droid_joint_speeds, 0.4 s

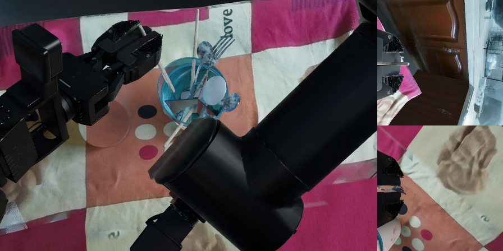R joints -99 -8 116 -129 -52 71 20, 256 -8 153, 8 -3 -100, 75 66 4, 10. L joints -5 36 -11 -132 46 49 -10, 466 55 305, 63 -70 -34, -70 -70 14, 4. Camera 167 37 903, 26 -4 -97, -14 -99 0

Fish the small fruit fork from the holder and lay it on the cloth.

[0.30, 0.27, 0.24, 0.25, 0.50, 0.13, 0.17, 1.00, 0.07, 0.00, -0.11, 0.11, -0.15, -0.19, -0.06, 1.00]
